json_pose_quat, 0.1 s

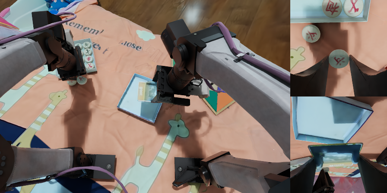R 241 -32 135, 0 19 -98, -100 2 0, 70. L 313 257 93, 36 12 -92, 31 -95 0, 35. Camera 49 -11 601, 35 3 -94, 4 -100 -2
{"right": {"position": [0.241, -0.032, 0.135], "rotation": [0.068, -0.698, 0.710, 0.067], "gripper": 0.070}, "left": {"position": [0.313, 0.257, 0.093], "rotation": [0.031, -0.969, -0.153, -0.192], "gripper": 0.035}}

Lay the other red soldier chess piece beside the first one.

{"right": {"gripper": 0.064}, "left": {"position": [0.317, 0.262, 0.083], "rotation": [0.025, -0.974, -0.146, -0.173], "gripper": 0.028}}
